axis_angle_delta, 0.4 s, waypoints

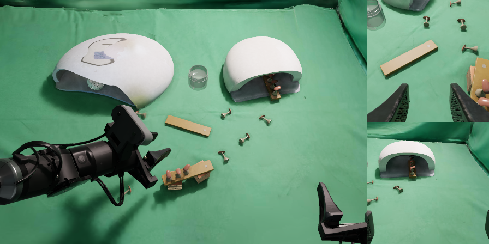R 175 -296 151, 96 3 -29, 5 -100 5, 100. L 290 36 91, 50 -67 -55, -81 -59 -2, 37. Camera -1 -13 681, 50 0 -86, -1 -100 0

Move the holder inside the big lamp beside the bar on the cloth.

right position: 0.0 0.0 0.0
left position: 4.7 2.3 0.2; rotation: 0.29 0.53 0.79 30.6; gripper: 3.7
